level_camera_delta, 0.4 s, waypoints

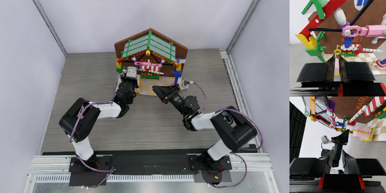R 38 753 481, -64 -15 75, 0 98 19, 29. L -82 790 602, 11 -2 99, 99 3 -11, 8. Camera 966, -2 87 50, 100 2 0

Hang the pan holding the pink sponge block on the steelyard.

R500500500500500500499 L500497507502500500492
